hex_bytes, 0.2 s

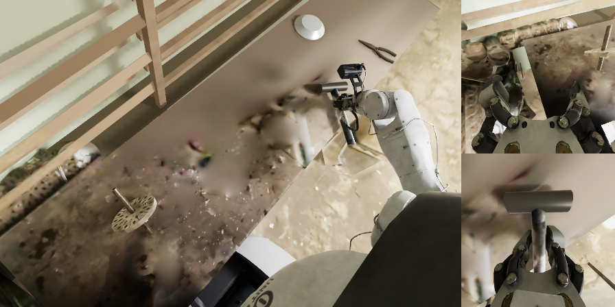R 497 834 519, -10 85 52, 98 0 19, 27. L -294 691 -142, -43 54 72, 85 -1 52, 120. Camera 856, 13 93 34, 99 -14 0

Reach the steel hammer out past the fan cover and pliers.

7DF80382C800800800FFF800800800800800800000
